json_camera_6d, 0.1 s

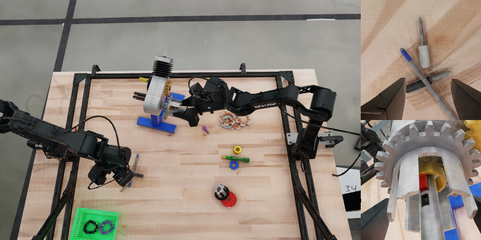R -8 -41 991, -92 13 38, 24 -59 77, 67. L -220 199 987, 26 56 79, -69 -46 56, 38. Camera 1053, -3 -38 -92
{"right": {"position": [-0.008, -0.041, 0.991], "rotation": [-0.322, -0.798, -0.510, 0.239, -0.590, 0.771], "gripper": 0.067}, "left": {"position": [-0.220, 0.199, 0.987], "rotation": [-0.674, 0.686, -0.273, -0.693, -0.460, 0.555], "gripper": 0.038}}

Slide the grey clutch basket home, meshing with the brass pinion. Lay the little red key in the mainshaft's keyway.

{"right": {"position": [-0.011, -0.042, 0.991], "rotation": [-0.319, -0.798, -0.511, 0.238, -0.590, 0.772], "gripper": 0.056}, "left": {"position": [-0.220, 0.199, 0.987], "rotation": [-0.675, 0.686, -0.273, -0.693, -0.460, 0.555], "gripper": 0.039}}
